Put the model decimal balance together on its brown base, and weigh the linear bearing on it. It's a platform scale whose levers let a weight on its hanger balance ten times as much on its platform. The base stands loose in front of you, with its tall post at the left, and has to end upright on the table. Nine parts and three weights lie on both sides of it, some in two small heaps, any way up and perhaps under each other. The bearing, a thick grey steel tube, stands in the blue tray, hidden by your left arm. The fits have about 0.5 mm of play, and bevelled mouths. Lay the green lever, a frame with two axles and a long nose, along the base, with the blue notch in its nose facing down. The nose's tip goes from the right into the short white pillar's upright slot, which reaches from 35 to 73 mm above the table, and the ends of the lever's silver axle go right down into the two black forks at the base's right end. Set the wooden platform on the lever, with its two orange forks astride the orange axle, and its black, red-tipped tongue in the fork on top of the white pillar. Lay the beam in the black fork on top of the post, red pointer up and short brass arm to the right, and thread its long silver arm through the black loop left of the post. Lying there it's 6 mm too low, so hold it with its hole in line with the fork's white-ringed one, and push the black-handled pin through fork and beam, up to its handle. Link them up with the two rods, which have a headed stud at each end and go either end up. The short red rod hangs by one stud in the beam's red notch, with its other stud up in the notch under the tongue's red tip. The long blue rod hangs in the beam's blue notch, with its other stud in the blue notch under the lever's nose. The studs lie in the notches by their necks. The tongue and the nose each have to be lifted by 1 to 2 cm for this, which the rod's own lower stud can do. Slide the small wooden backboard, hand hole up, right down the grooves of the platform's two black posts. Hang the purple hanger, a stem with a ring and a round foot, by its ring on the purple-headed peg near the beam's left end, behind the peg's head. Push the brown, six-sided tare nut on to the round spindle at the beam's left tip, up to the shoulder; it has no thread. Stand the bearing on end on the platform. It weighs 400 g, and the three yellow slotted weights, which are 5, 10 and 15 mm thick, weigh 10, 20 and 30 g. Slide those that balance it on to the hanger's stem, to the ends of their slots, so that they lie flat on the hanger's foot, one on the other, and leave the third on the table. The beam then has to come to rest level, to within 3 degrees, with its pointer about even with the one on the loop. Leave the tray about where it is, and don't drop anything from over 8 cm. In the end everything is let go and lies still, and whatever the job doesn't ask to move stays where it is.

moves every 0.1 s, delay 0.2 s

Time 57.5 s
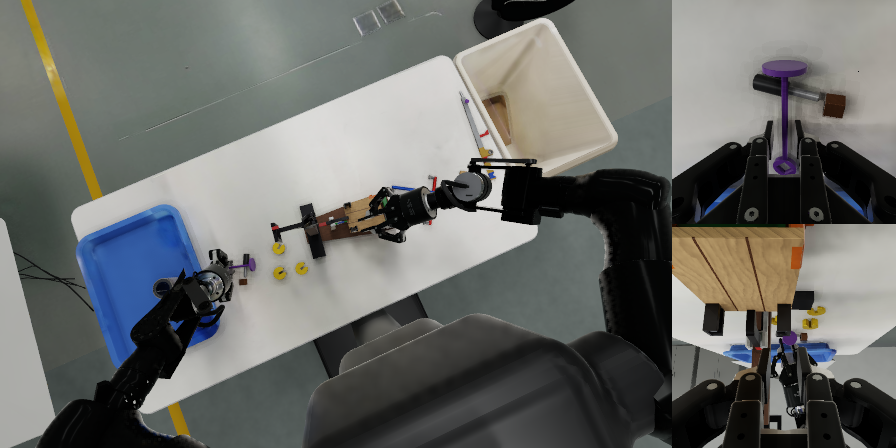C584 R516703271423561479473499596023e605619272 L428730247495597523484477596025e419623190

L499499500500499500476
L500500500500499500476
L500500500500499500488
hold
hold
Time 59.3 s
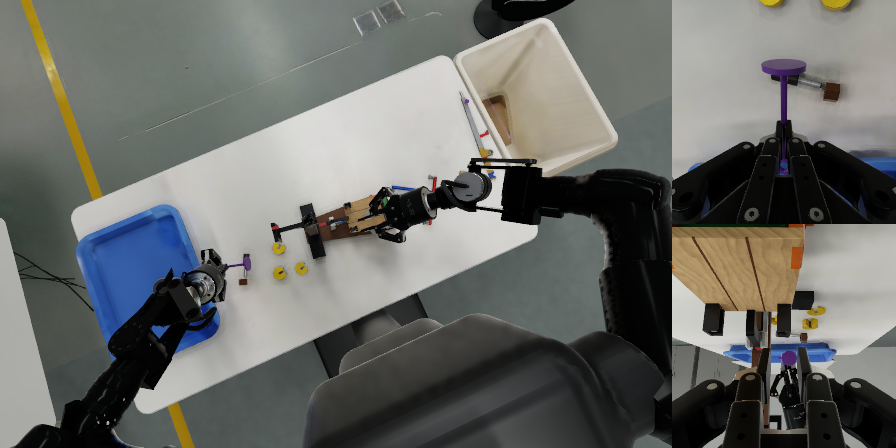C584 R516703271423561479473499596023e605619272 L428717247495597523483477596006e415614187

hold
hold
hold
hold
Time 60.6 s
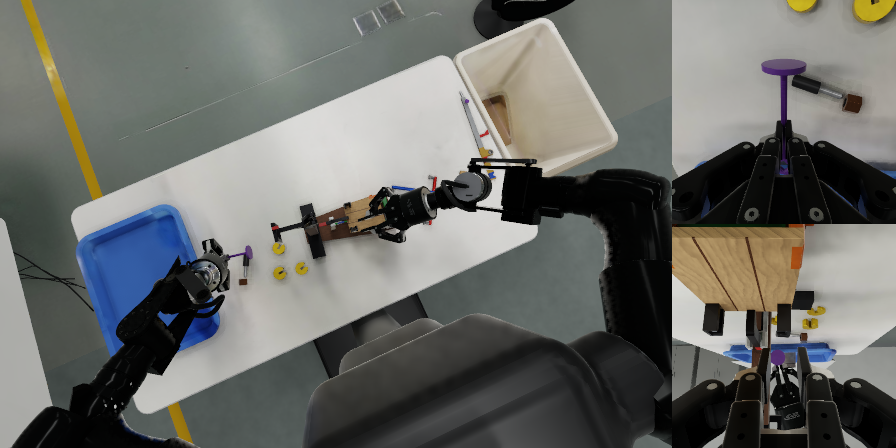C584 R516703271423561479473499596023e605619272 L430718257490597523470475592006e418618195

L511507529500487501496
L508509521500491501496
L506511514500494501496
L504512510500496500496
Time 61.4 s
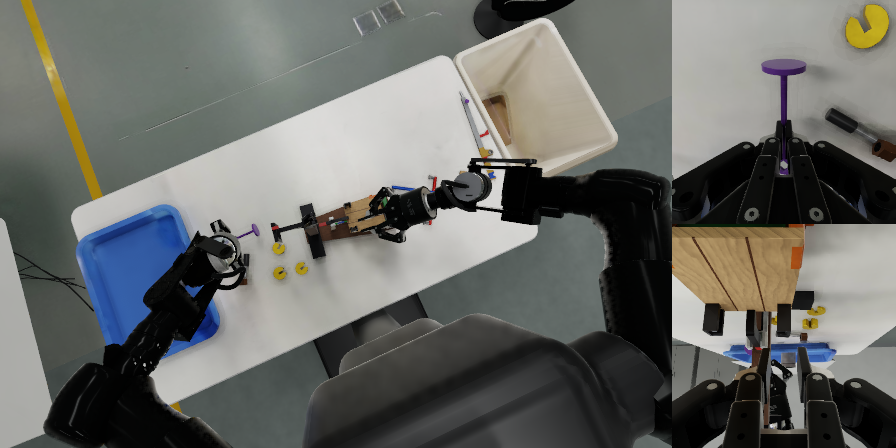C584 R516703271423561479473499596023e605619272 L432722266486597522459475587006e423622204

L502510503
L502508503
L502506502
L502504502
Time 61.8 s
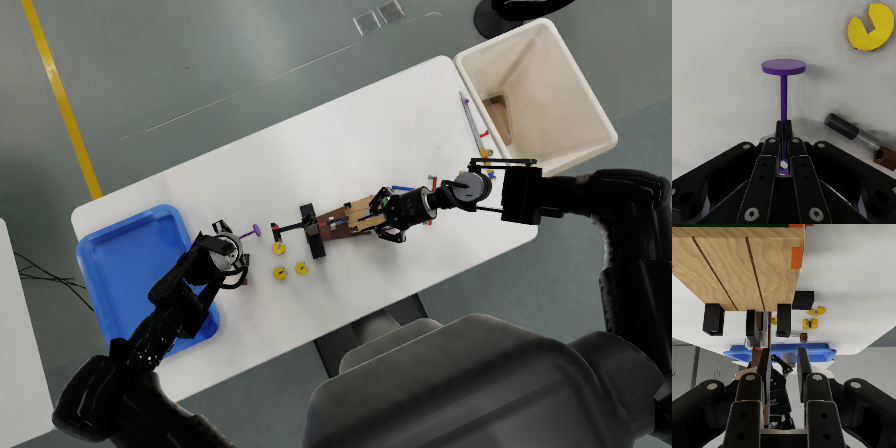C584 R516703271423561479473499596023e605619272 L432725265486597521458475587006e424623206

L502502501
L502502501
L501501500
hold
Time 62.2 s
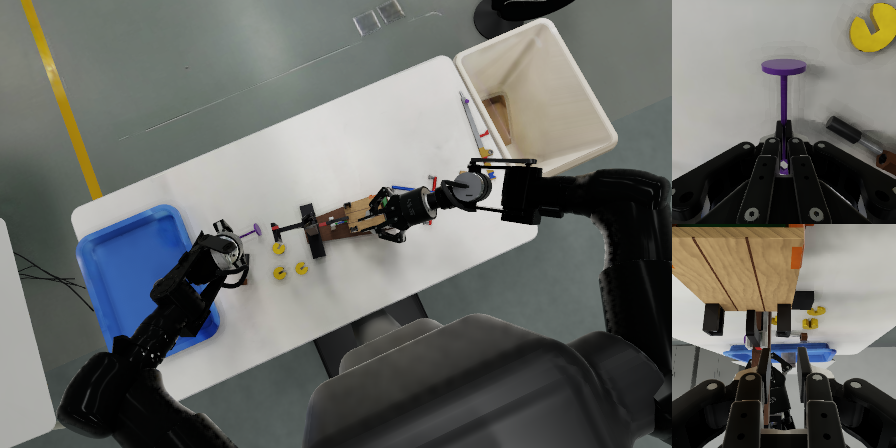C584 R516703271423561479473499596023e605619272 L433726266486597521458475587006e425624206

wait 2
L501503500
L501505500
L501507500499499500496
L500508499
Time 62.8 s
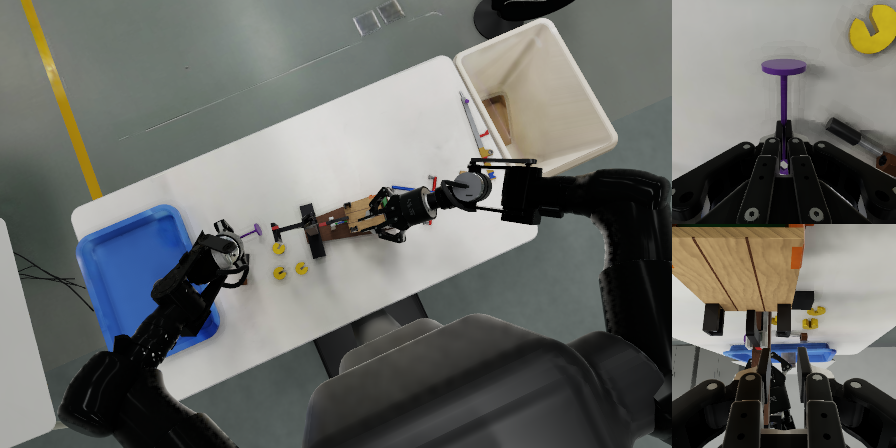C584 R516703271423561479473499596023e605619272 L433726266487597522458475587006e425624207

L500509499
L500510499
L500509499e505501507
L500507499e504500506
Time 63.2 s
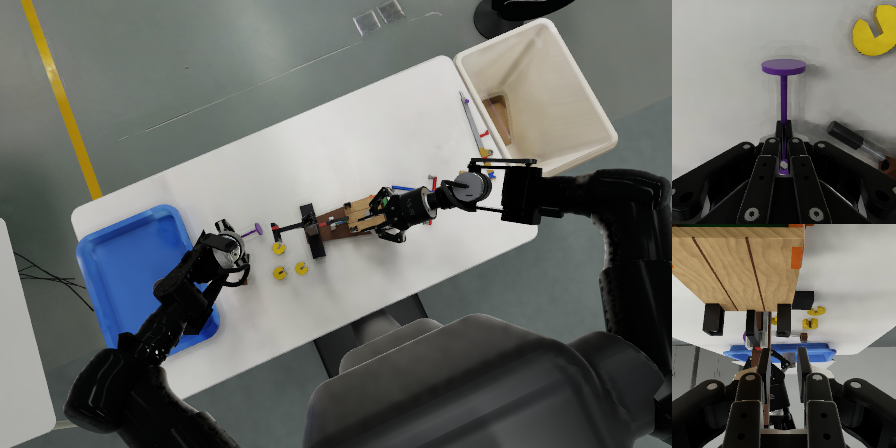C584 R516703271423561479473499596023e605619272 L433728266487597521458475587006e426625207

L500505499
L499501501
hold
hold
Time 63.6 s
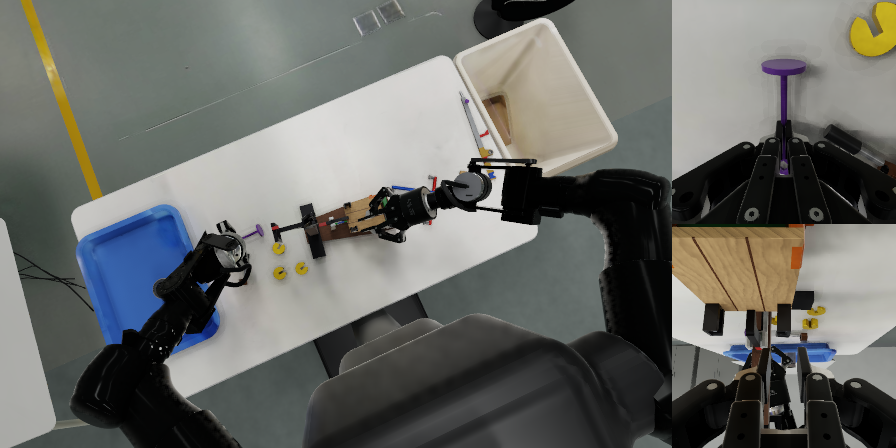C584 R516703271423561479473499596023e605619272 L433730266487597520457476587006e427625208

hold
hold
hold
hold
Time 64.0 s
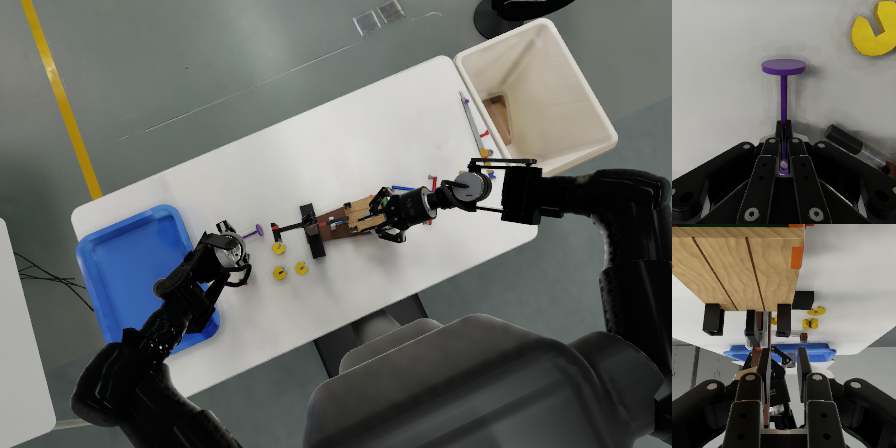C584 R516703271423561479473499596023e605619272 L433730266487597520457476587006e427625209

L500500500499500500516
L500500500499500500516
L500500500499500500512
hold
hold
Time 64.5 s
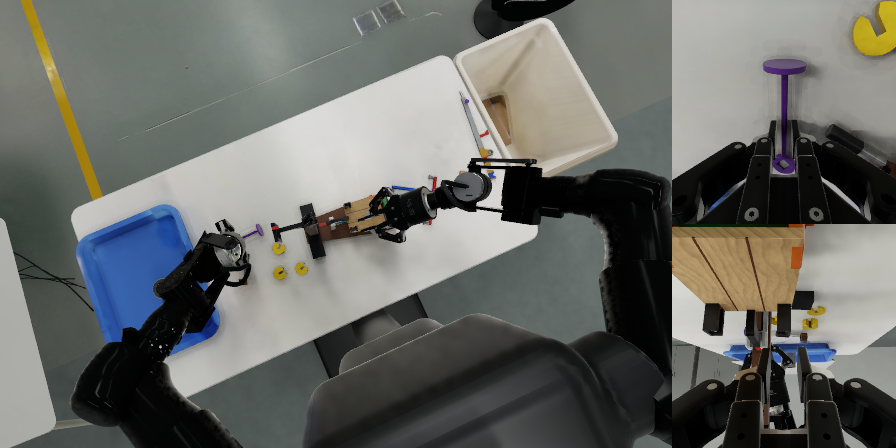C584 R516703271423561479473499596023e605619272 L433730266487597520457476587020e427625209

hold
hold
L501492499
L502485497
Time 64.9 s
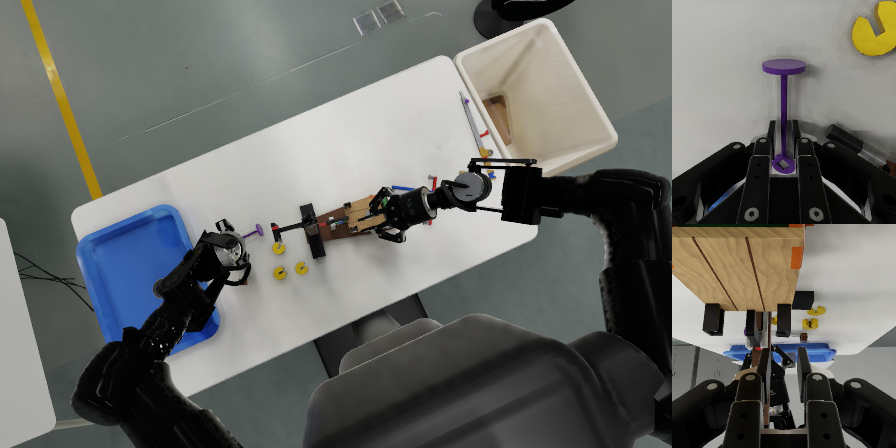C584 R516703271423561479473499596023e605619272 L433730266487597520457477587020e427624209

L503471494
L504459490
L503464491
L502473493
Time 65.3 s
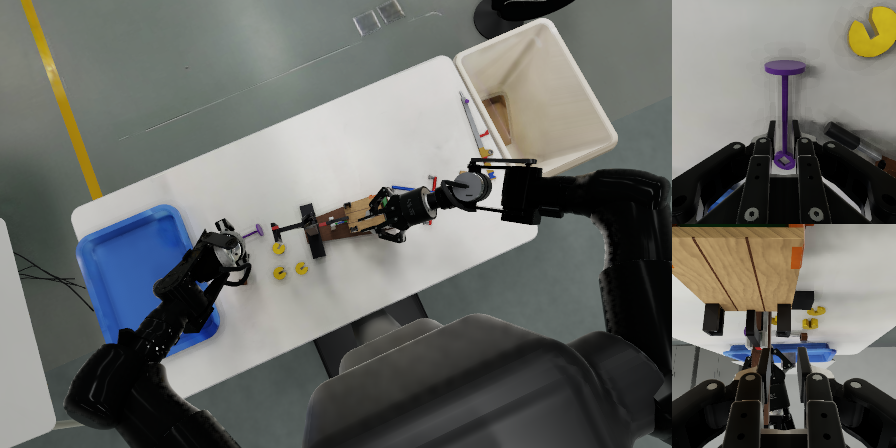C584 R516703271423561479473499596023e605619272 L434725265487597520458476587020e425622208

L501482494
L501489496
L500493497
L500496498
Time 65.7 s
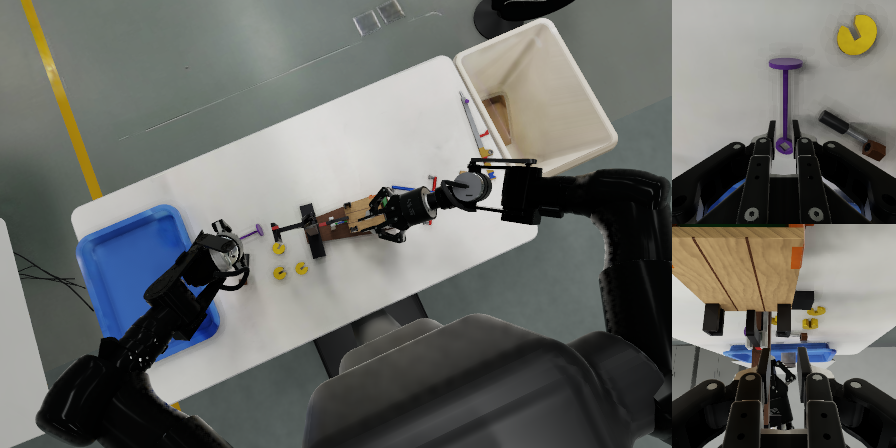C584 R516703271423561479473499596023e605619272 L434720264487597520458476587020e423618206

L500498498
hold
hold
hold
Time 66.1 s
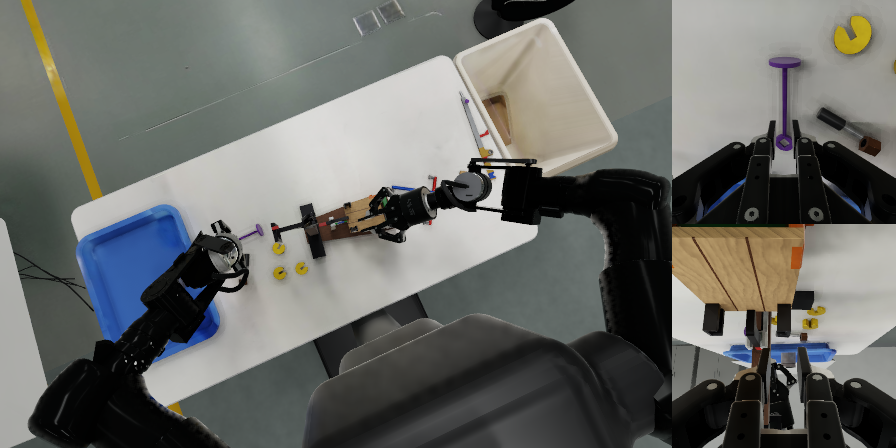C584 R516703271423561479473499596023e605619272 L434719263487597520457477587020e422617206

hold
L500502501
hold
hold
hold
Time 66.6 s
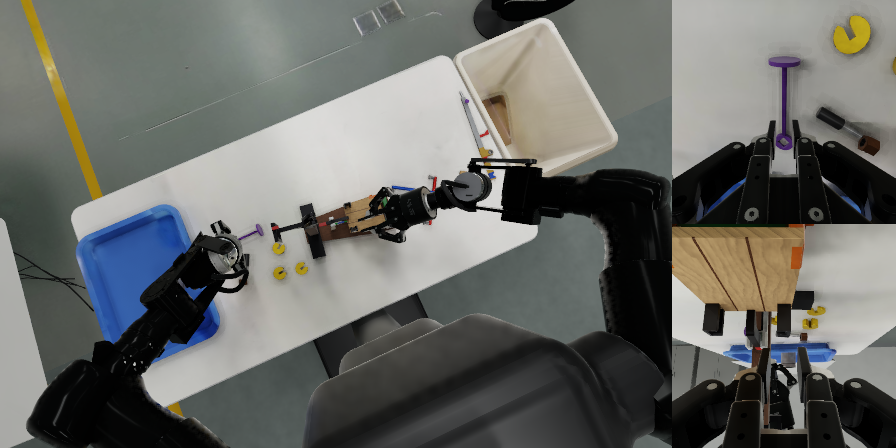C584 R516703271423561479473499596023e605619272 L434718264486597520457476587020e422617206

L502501500
L501501499
hold
hold
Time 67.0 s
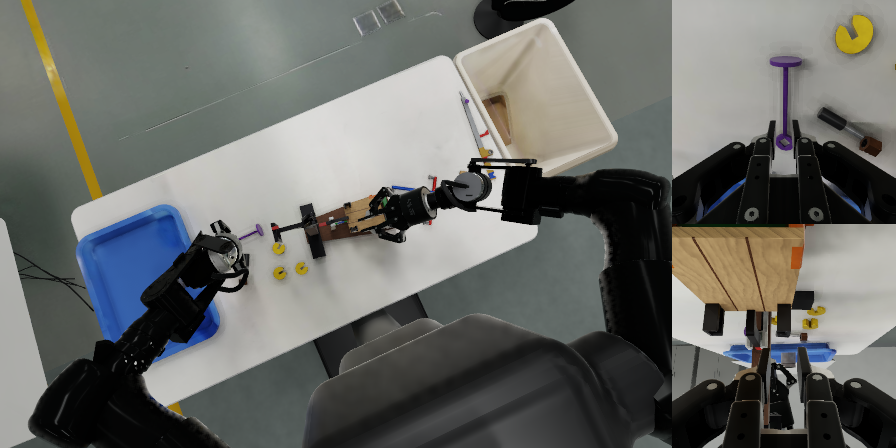C584 R516703271423561479473499596023e606619272 L434719264486597520457476587020e422617206

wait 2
R514503506500506500509
R527505512500513501509
R531506514501514501506
R540507518501519501500
R546508520501521502500
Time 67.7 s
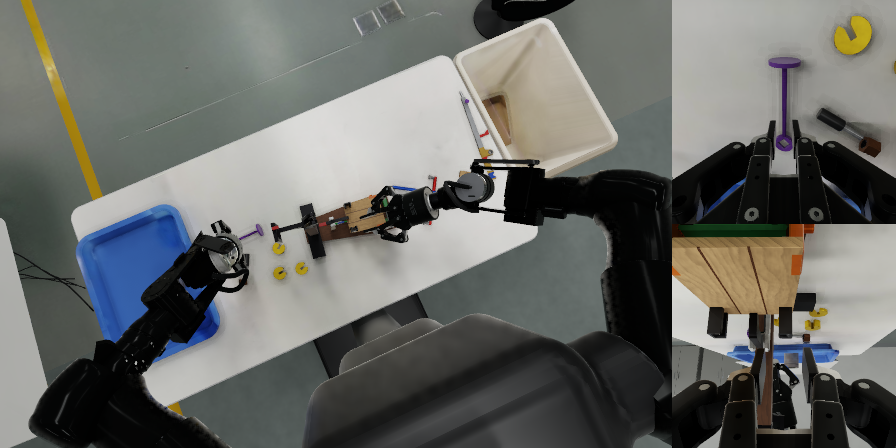C584 R520704273422560484480499598032e609619270 L434719264487597520457477587020e422617206

R542507519501520502500
R547508520501522502500
R550508522501523502500
R545507520501521502500
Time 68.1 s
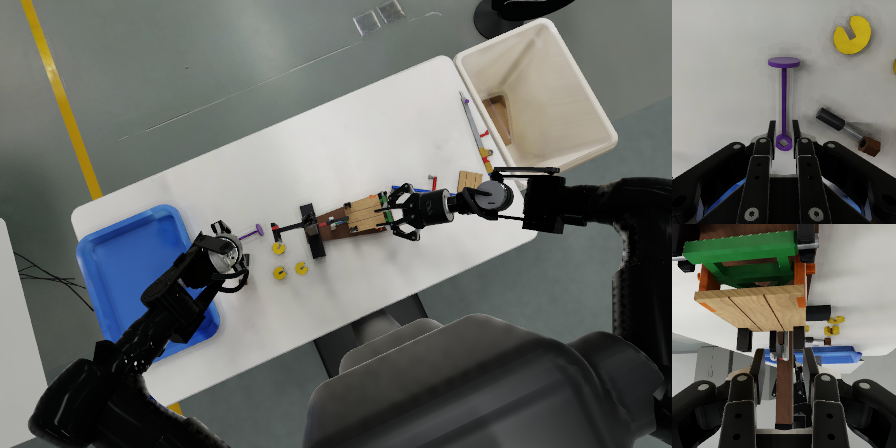C584 R528706277420560495493498600032e615618267 L434719263487597520457477587020e422617206

R549508521501523502500
R552509522501524502500
R547508520501521502500
R550508521501523502500
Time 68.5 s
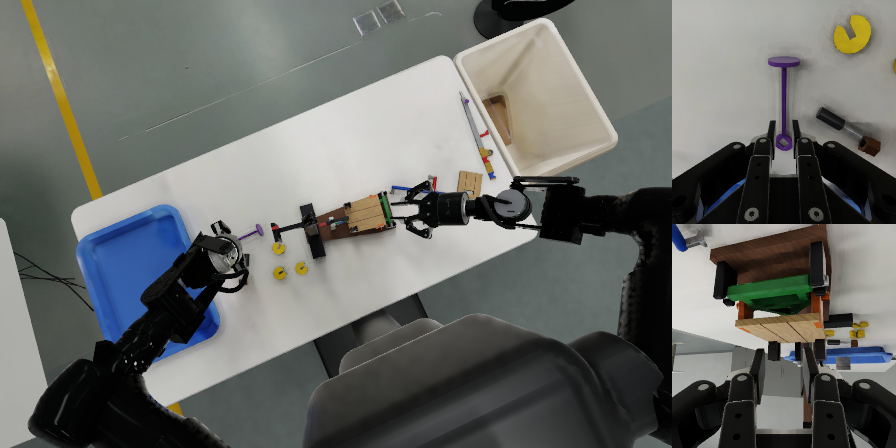C584 R538708282419558509510497600032e621618264 L434719263487597520457477587020e422617206

R553509522501524502500
R548508521501521501500
R552509522501523501500
R555509523501524501500
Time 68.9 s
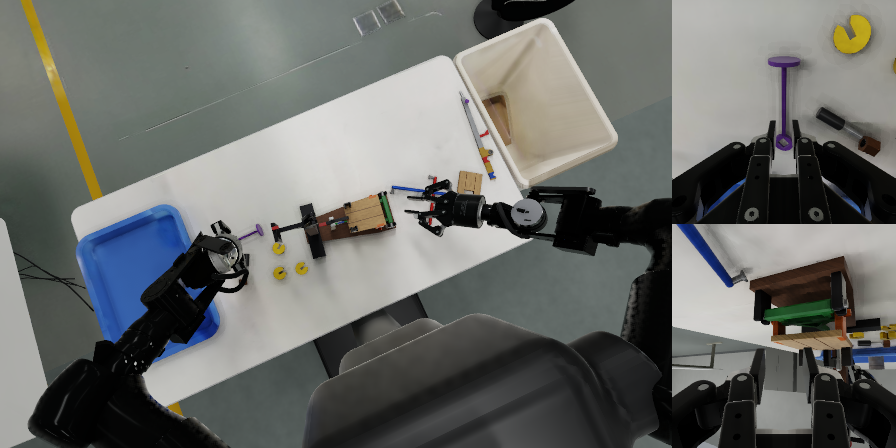C584 R548709287421557523526497596032e626618260 L434719263487597520457477587020e422617206

R549508520501521501500
R552509521501523501500
R555509522501524501500
R549508520501522501500
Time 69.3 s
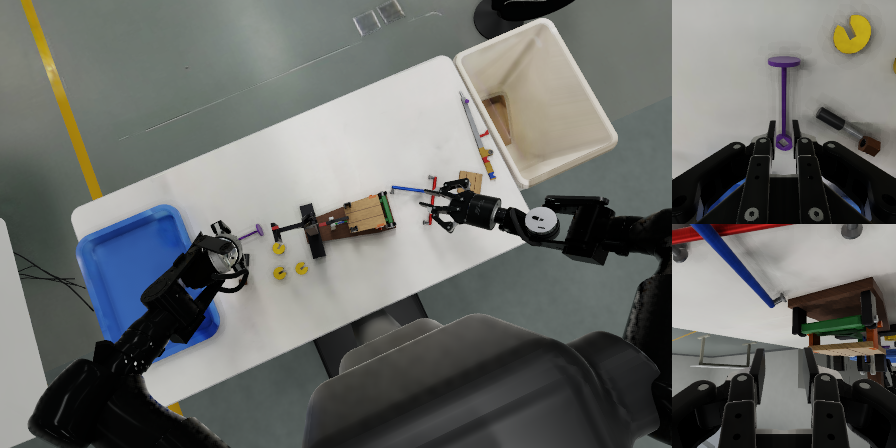C584 R558711292425556536542497591032e629619256 L434719263487597520457477587020e422617206

R552509521501523501500
R555509522501524502500
R550508520501521501500
R553509521502523502500
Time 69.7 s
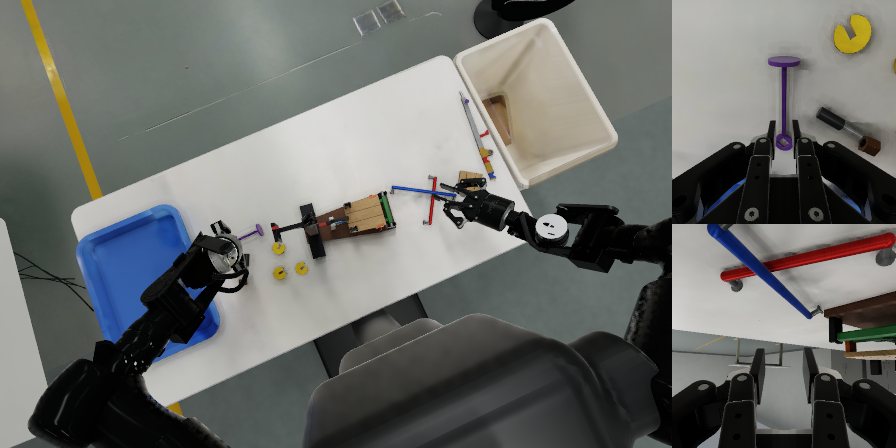C584 R568713297432554549557497582032e631620253 L434719263487597520457477587020e422617206

R554509521502524502500
R548509518501521502500
R551509519501523502500
R554510520501524502500
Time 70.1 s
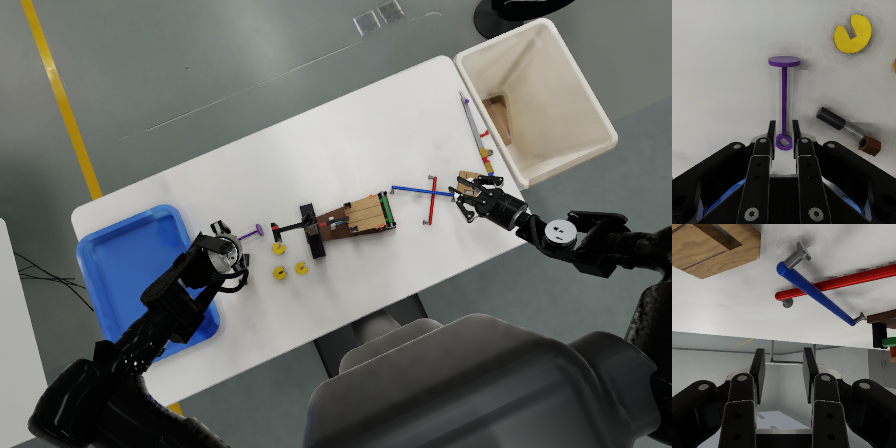C584 R579715302441553561570497571032e632622250 L434719263487597520457476587020e422617206

R547508517501521502500
R549509518501522502500
R548509517501521502500
R546508517501520501500e500513483
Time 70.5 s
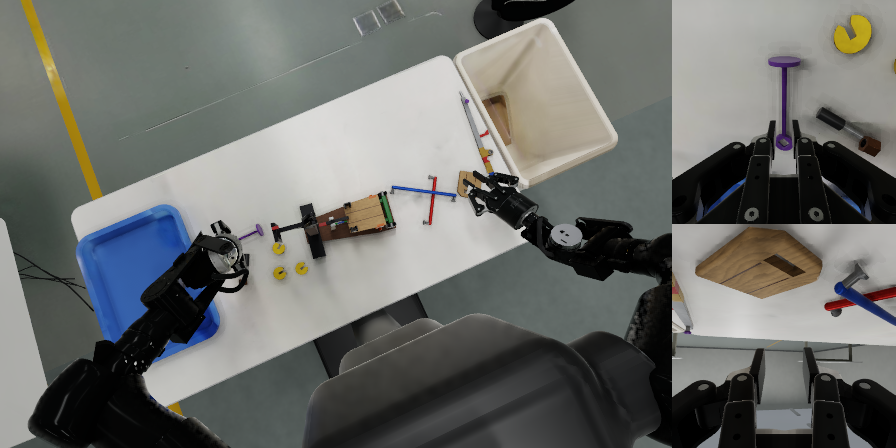C584 R591717307452551571582498557032e633625247 L434719263487597520457476587020e422617206

R537507513501516501500e501511485
R533506511501515501500
R530507508500513501500
R527506507500512501500
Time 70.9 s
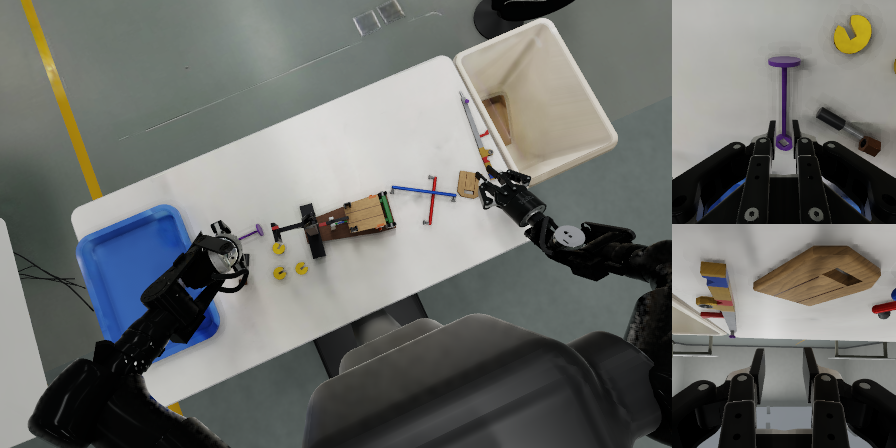C584 R599718311461550577589498546032e633627245 L434719263487597520457476587020e422617206

R524506506500510501500
R521505505500509501500
R518505504499508500500
R516504503499507500500
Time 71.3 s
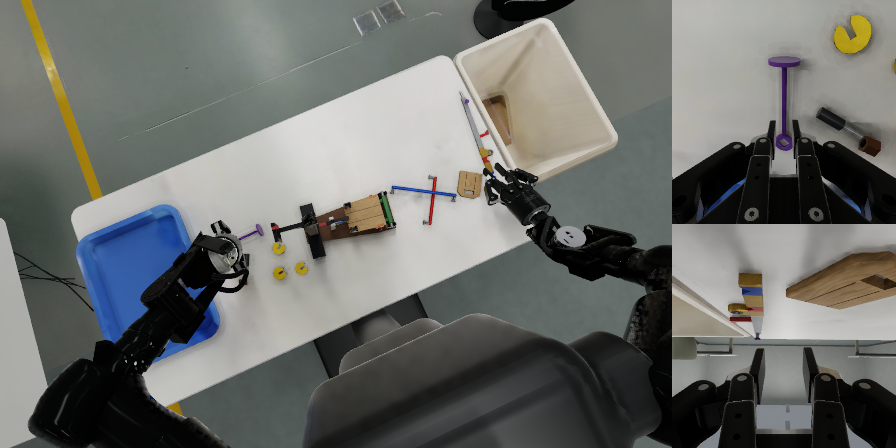C584 R604719313467549580592499539032e632628243 L434719263487597520457476587020e422617206

R514504502499506500500
R513504502500505500500
R512504502500505500500
R510503501500504500500
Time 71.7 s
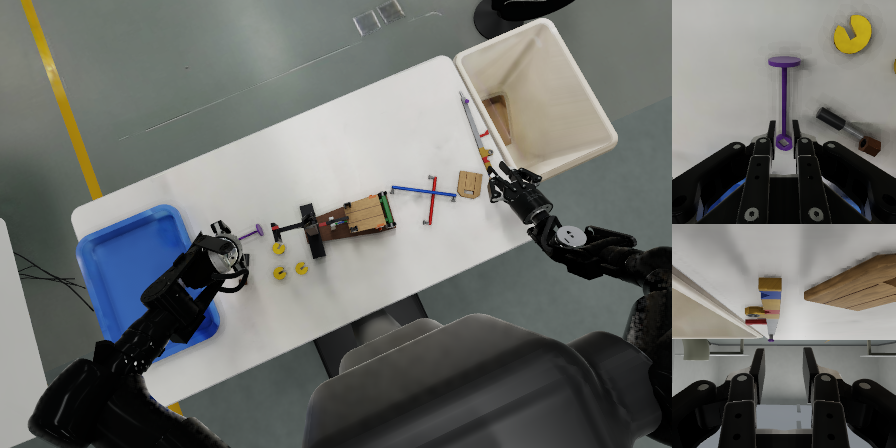C584 R607719315471549582594499534032e632629243 L434719263487597520457476587020e422617206

R507503500
R505502499
R504502499
R503502498
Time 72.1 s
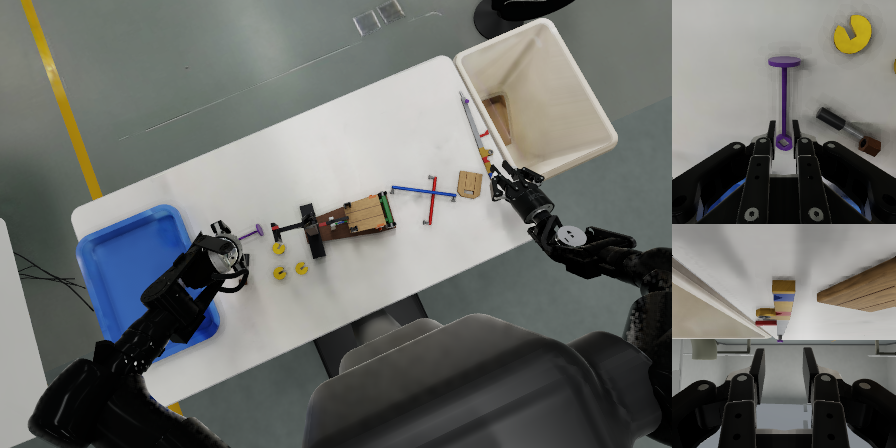C584 R609720315473549583595499532032e632630242 L434719263487597520457476587020e422617206

R502502498
R502502498
R501501499
hold
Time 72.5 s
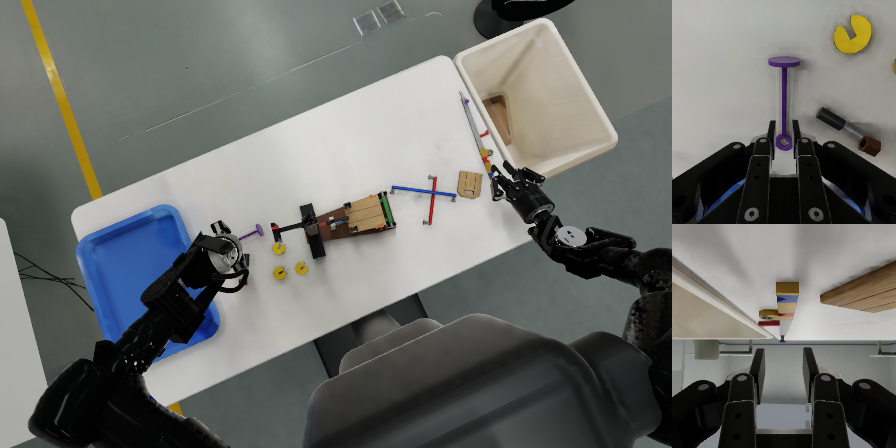C584 R609720315474549583595499531032e632630242 L434719263487597520457476587020e422617206

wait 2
R498508503
R497514506
R497518508
R496514508
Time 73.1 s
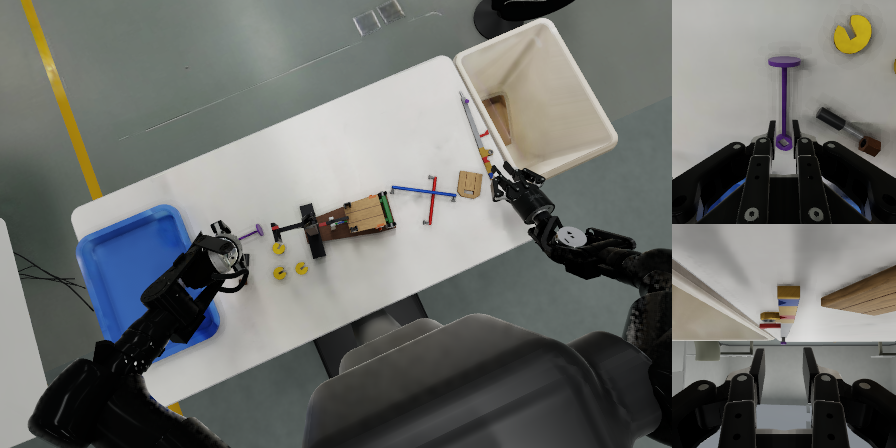C584 R610721315474550583595499531032e631631242 L434719263487597520457476587020e422617206

R496514508
R496513508
R497512507
R497510507
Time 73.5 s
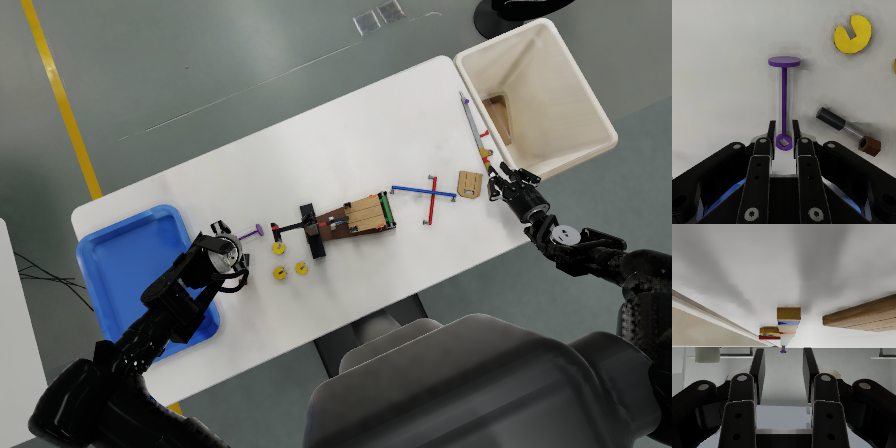C584 R609725316474550583595499531032e627635242 L434719263487597520457476587020e422617206

R497509506
R497508506
R497507506
R498506506
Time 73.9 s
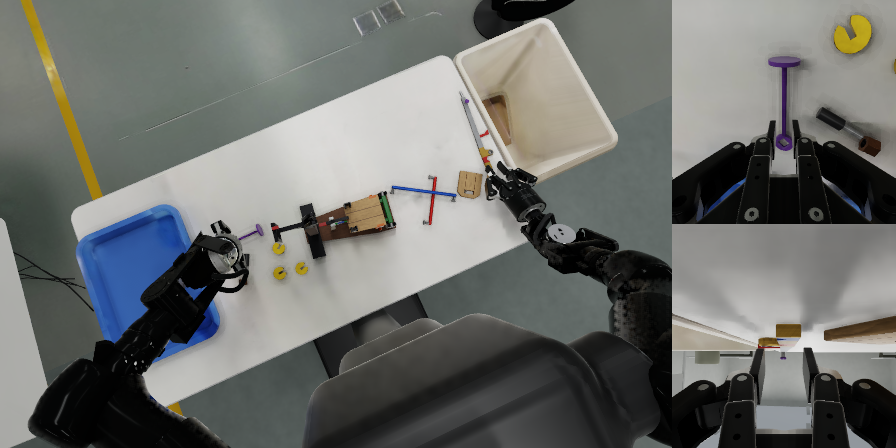C584 R609728317474550583595499531032e623639241 L434719263487597520457476587020e422617206

R498506506
R498504505
R498503504
R498501503
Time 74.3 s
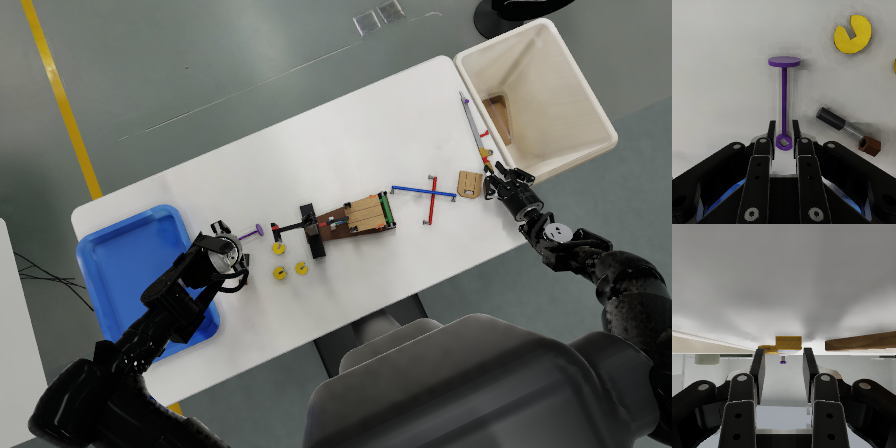C584 R609729318474550583595499531032e621640241 L434719263487597520457476587020e422617206

R498500503
R498499503
R498499503
R499499503
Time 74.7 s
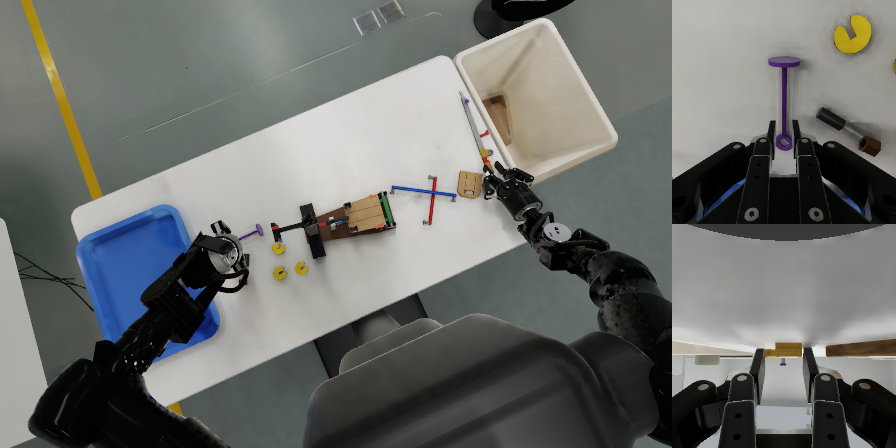C584 R608730318474550583595499531032e619642241 L434719263487597520457476587020e422617206

R499499502
hold
hold
hold
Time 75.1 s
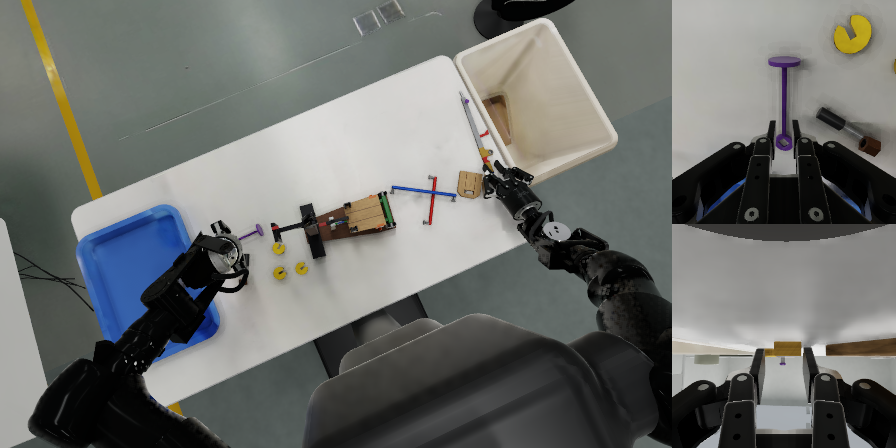C584 R608730319474550583595499531032e619642241 L434719263487597520457476587020e422617206

R500500499500500500468
R500500499500500500468
R500500499500500500480
R501500499500500500485
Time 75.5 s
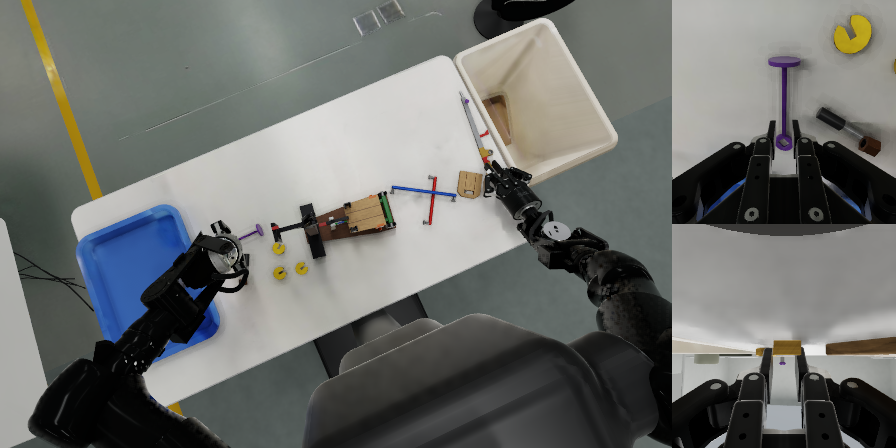C584 R608730319474549583595499531015e618642241 L434719263487597520457476587020e422617206

R501500499500500500485
R502500499500500500485
R502494499
R502488499
R502478500
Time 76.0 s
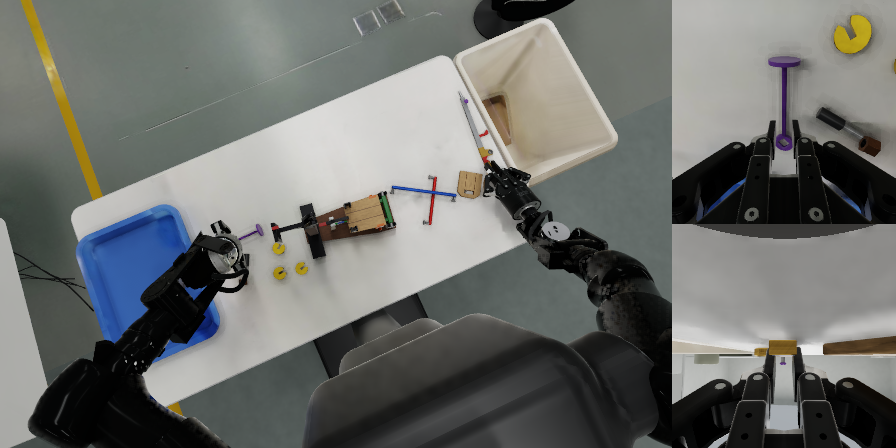C584 R608729319473549583595500531015e620640242 L434719263487597520457476587020e422617206

R501469500
R501462500
R501457500
R500465499
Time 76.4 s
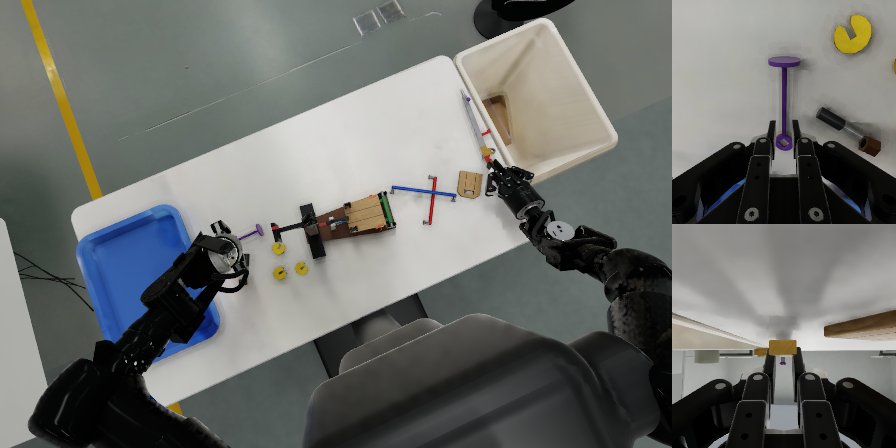C584 R608724319473549583595500531015e626635243 L434719263487597520457476587020e422617206

R500474499
R500483499
R500489499
R500493500
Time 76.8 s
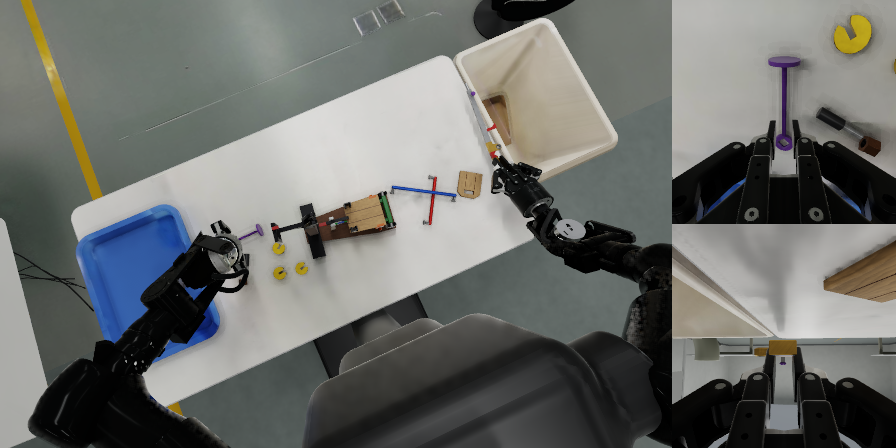C584 R608718319473550583595500531015e632629244 L434719263487597520457476587020e422617206

R500495500
R501497500
R501499501
hold
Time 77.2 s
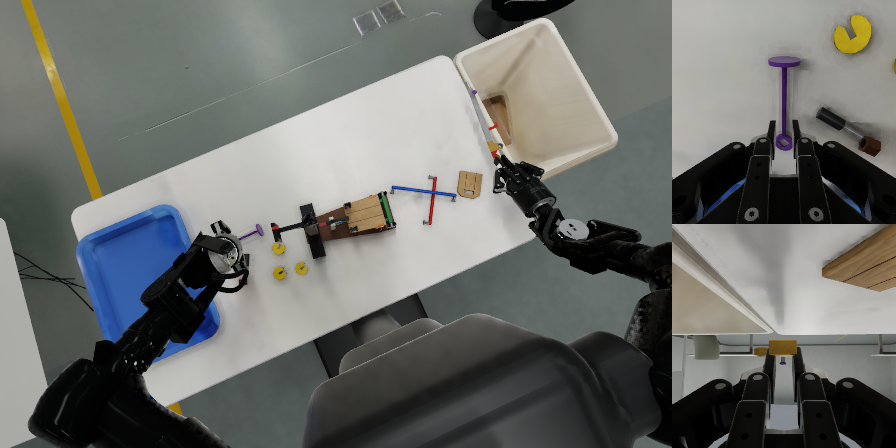C584 R608716319474550583595499531015e633627244 L434719263487597520457476587020e422617206

hold
hold
hold
R499502500
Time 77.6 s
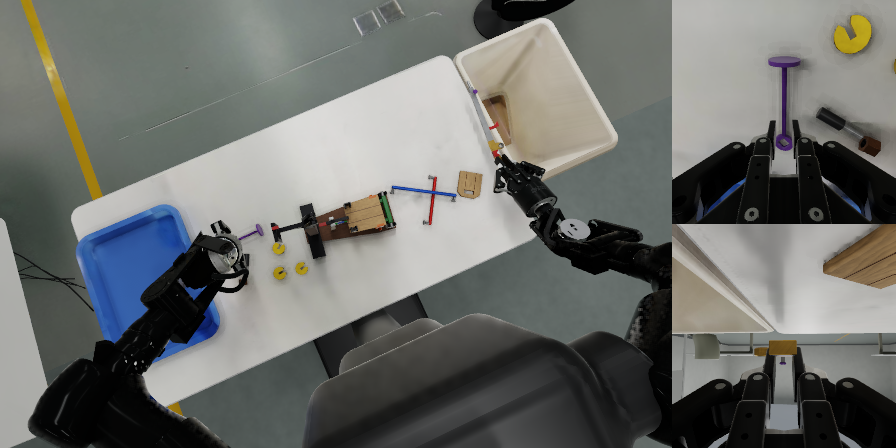C584 R608716319474549583595499531015e633626244 L434719263487597520457476587020e422617206

R498502500
R497501500
R498500500
hold
